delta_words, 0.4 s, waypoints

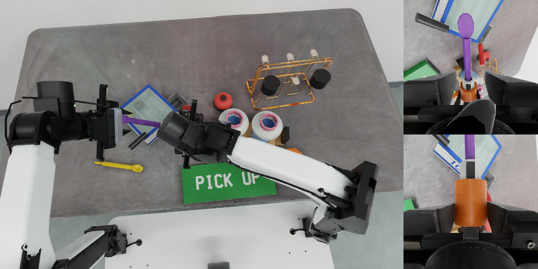R -55 611 242, -26 81 53, 15 -51 85, 42. L -196 567 244, 50 77 39, 13 -52 85, 41. Camera 796, -1 94 35, 100 1 0

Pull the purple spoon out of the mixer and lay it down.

R up 4 away 2 tipaway 1 close 15 L tipaway 0 close 1
